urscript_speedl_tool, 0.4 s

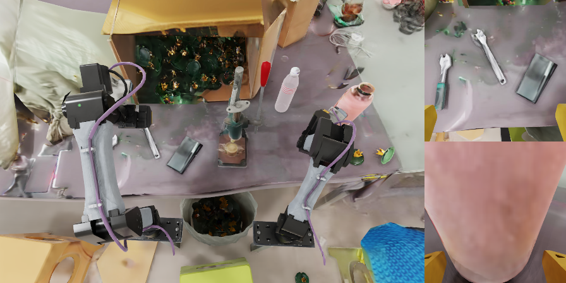R 518 883 551, 79 27 55, 57 1 -82, 75. L -246 615 394, 1 88 47, 100 -1 -1, 93. Camera 929, 0 89 46, 100 0 0

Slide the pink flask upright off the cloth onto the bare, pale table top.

speedl(in_tool([0.028, 0.041, 0.101, 0.03, 0.00, 0.00]), a=5) # right
rq_move(46) # right
speedl(in_tool([0.000, 0.000, 0.000, 0.00, 0.00, 0.00]), a=5) # left
rq_move(0) # left
